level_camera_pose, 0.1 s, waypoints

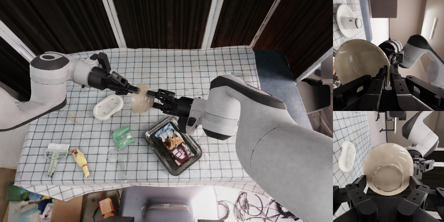R -67 602 311, -93 14 33, -12 -99 6, 78. L -125 554 323, 94 12 -31, 12 -99 -2, 5. Camera 861, -2 92 40, 100 2 0
R483651328407514533488401506078 L469639331594512469512401498005

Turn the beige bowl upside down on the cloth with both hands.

R483650325406514531486401505085 L470637330595507468507400497000
